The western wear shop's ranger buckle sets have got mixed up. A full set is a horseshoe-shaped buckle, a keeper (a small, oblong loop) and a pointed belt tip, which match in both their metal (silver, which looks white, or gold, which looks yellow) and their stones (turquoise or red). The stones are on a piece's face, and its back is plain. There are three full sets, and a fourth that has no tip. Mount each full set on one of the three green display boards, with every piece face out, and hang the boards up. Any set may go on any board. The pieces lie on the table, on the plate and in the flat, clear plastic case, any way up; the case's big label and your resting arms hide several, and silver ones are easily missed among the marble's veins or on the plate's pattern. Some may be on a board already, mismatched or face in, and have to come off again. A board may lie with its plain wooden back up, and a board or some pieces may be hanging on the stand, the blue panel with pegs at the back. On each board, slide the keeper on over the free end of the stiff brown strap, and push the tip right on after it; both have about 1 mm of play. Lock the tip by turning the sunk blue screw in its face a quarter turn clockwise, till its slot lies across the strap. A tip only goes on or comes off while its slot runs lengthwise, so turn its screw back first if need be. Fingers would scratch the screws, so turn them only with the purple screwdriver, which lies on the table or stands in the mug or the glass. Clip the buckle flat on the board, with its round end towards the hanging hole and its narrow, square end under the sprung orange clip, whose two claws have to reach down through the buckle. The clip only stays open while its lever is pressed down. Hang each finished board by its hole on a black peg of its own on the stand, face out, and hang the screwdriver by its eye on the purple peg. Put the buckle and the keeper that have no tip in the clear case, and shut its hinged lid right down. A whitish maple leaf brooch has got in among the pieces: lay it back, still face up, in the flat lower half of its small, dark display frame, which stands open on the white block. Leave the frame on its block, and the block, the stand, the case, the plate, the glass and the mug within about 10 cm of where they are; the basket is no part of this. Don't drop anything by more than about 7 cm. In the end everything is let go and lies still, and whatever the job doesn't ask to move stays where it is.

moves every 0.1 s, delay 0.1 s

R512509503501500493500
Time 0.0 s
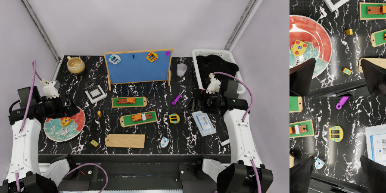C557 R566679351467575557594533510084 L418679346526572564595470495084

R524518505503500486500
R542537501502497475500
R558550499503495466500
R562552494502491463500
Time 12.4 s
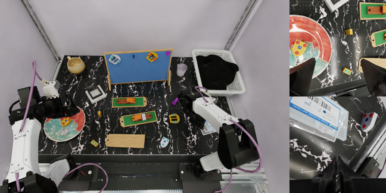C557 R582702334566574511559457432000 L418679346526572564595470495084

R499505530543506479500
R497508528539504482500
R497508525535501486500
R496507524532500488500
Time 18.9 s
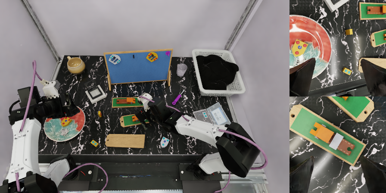C557 R506704349451569553568493573084 L418679346526572564595470495084

R439496430493453503500
R445494428494455504500
R457494441495463503500
R469494454497471503500
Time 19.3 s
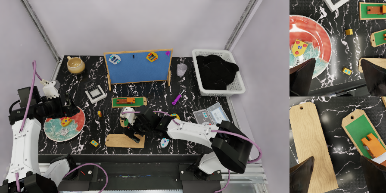C557 R487704330433570525532497595084 L418679346526572564595470495084

R482494472497482502500
R489495483497489502500
R492494488497493502500
R493494490497494502500
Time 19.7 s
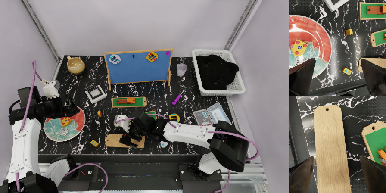C557 R483704323430570514517497598084 L418679346526572564595470495084

R493494490497494502500
R494495490497494502500
R494495491497495501500
R497498493498497501500
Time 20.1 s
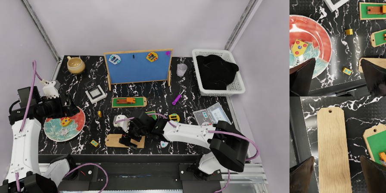C557 R482703322428569512514498599084 L418679346526572564595470495084

R499500496
hold
hold
R502501501
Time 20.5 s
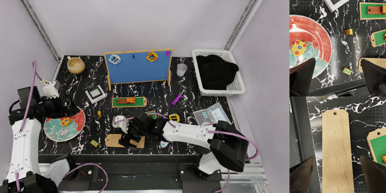C557 R481702320428568509512500599084 L418679346526572564595470495084

R502501501
R501501501
R501501501
R501501501
R502501501
R501501501
R501501501
R501501501
hold
hold
R501501500
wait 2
R495509502501500501500
R488516503503499503500
R489527501502499501500
R491532498501498499500
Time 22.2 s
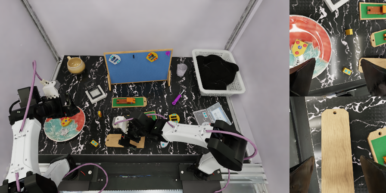C557 R480705321428569509512500599084 L418679346526572564595470495084

R492520498
R492506500
R492497502502500503500
R493495502502500503500
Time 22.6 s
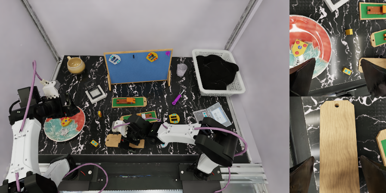C557 R480713320430571507511501599084 L418679346526572564595470495084

R494496501502500503500
R495497500
R496498500
R498499500
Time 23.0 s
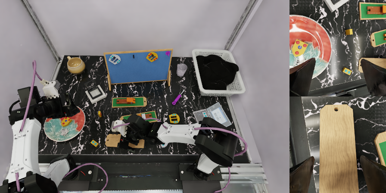C557 R479712320428569508510499599084 L418679346526572564595470495084

hold
hold
hold
hold
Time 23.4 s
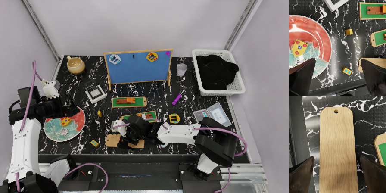C557 R478712320428569509510499599084 L418679346526572564595470495084

R500501500
hold
R499502500
R498504500
R497505501
R497507501
R497508501
R497508500
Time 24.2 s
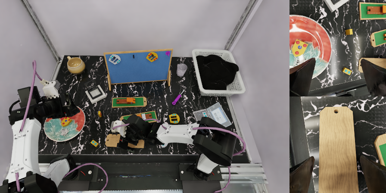C557 R478713320428569509510499599084 L418679346526572564595470495084

R498508500
R499508499
R500506499
R499504500
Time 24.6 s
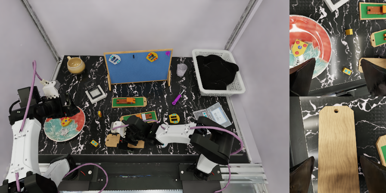C557 R477715320428569509510498599084 L418679346526572564595470495084

R499502500
R499502500
R500503500
R500503500
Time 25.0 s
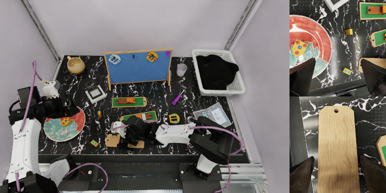C557 R477715320428568509510498599084 L418679346526572564595470495084

hold
hold
hold
hold
R500499500499500499473
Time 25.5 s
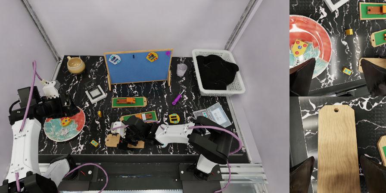C557 R477716320428569509510499599084 L418679346526572564595470495084

R500499500499499499473
R500499500499499499480
R500499500499499499489
R500499500499499499489
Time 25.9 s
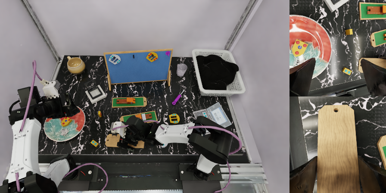C557 R477716320428569509511499599068 L418679346526572564595470495084

R500499500499499499489
hold
hold
hold
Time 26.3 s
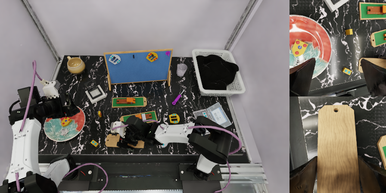C557 R477716320428569508511499599068 L418679346526572564595470495084

R499500498
hold
hold
hold
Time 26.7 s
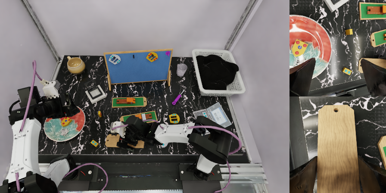C557 R477716320429570508510500599068 L418679346526572564595470495084

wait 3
R504497498500500498490
R508493496498500496490
R509477495498500496490
R510462494497500496490
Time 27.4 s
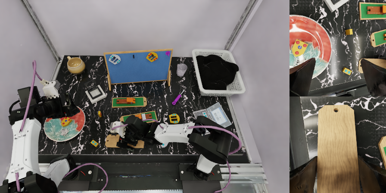C557 R477715320430571506509500600068 L418679346526572564595470495084

R508456497490505498490
R503453504484510501490
R503460511473519501490
R508469515464527499490 L499499501
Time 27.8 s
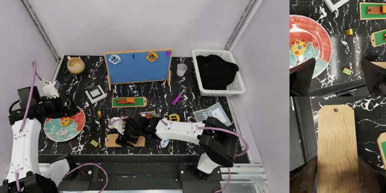C557 R478706319432573501512510599068 L418679346526572564595470495084

R511473516457533497490 L505495507503505503500
R511477514453535496490 L511492514505510505500
R511476514450536495490 L527483525511521510500
R511472515448537496490 L540473536517531514500
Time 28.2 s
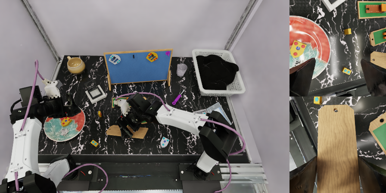C557 R481698327433574495540542581068 L420679346529572563595471490084

R511466518447538497490 L553466540522537517500
R512463519447538498490 L559463540525539517500
R513459520446538498490 L564464534526538515500
R513457521446537498490 L567465529526536514500
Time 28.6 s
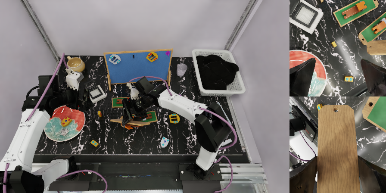C557 R484690336431571487564569535068 L438672356545567559586486451084

R515455524445537499490 L569465522526534511500
R516454526444536500490 L570465517527533510500
R520453529443536501490 L572465511527531507500
R521452531442535502490 L575465507528530506500
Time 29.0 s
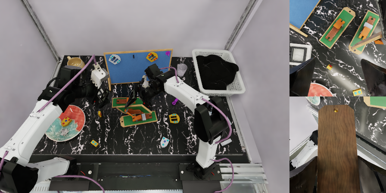C557 R489679347425564482566571476068 L462664360561561552561507421084

R524452534443534503490 L570472507524525504500
R525453536444533504490 L562478508521520502500
R522462532454527504490 L543490512514511501500
R518470526464522503490 L529499514509505500500
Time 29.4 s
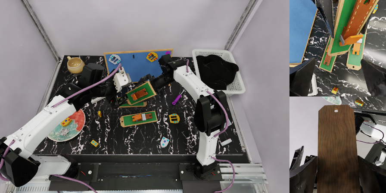C557 R496667361417553482547550427068 L484660358572555542535523409084

R510480512475513502490 L515497514507501500500
R504486503483508502490 L508492512506500499500
R501489498489504502490 L505489508506500498500
R500491497492502502490 L504487507506500498500
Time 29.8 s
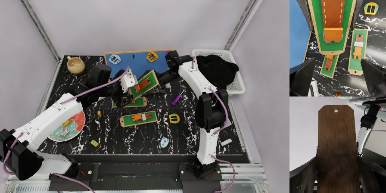C557 R500663367415550484536534413068 L488662360572556541532525409084

R501492497494502503490 L504487507506500498500
R501492497494501503490 L504488506506500498500
R501493498496501502490 L504489506505500498500
R501495498497501501490 L503492504504500499500
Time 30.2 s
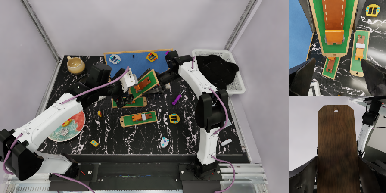C557 R499662366414548483535530411068 L489661361573554543533528410084

R501496499 L501495502
R501497500
R501497500
R501498499
